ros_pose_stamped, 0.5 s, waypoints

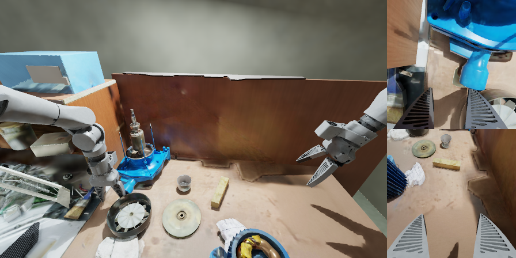R 492 -421 203, 11 40 -91, 96 -27 0, 119. L 504 377 28, -1 0 -100, 4 -100 0, 79. Base. Camera 45 22 651, 87 -1 -50, -1 -100 0
right_pose: {position: {x: 0.4918, y: -0.4207, z: 0.2028}, orientation: {x: -0.777, y: -0.592, z: -0.170, w: 0.130}}
right_gripper: {position: 0.1191}
left_pose: {position: {x: 0.5036, y: 0.3772, z: 0.0277}, orientation: {x: -1.000, y: -0.018, z: 0.003, w: 0.002}}
left_gripper: {position: 0.0794}
base: {forward: 0.0000, left: 0.0000, turn_left: 0.000}

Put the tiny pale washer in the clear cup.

right_pose: {position: {x: 0.4918, y: -0.4208, z: 0.2030}, orientation: {x: -0.777, y: -0.592, z: -0.171, w: 0.130}}
right_gripper: {position: 0.1200}
left_pose: {position: {x: 0.5051, y: 0.3758, z: 0.0130}, orientation: {x: -1.000, y: -0.017, z: 0.003, w: 0.002}}
left_gripper: {position: 0.0801}
base: {forward: 0.0000, left: 0.0000, turn_left: -0.001}
